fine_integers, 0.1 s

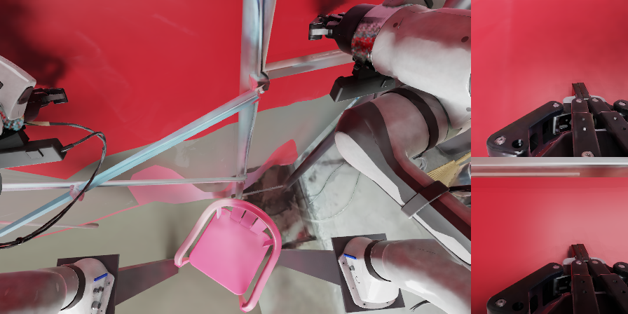R 493 -212 1893, 82 16 -55, -19 98 0, 0. L 412 365 1794, 68 6 -73, -9 100 0, 0. Camera 72 6 2260, 34 -6 -94, -7 -100 4
49253,-21224,189254,-2101,21444,1149,0,41236,36501,179352,-1024,23920,415,0

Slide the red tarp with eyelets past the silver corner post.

50071,-21659,189348,-2102,21374,1182,0,42070,36046,179443,-990,23819,427,4
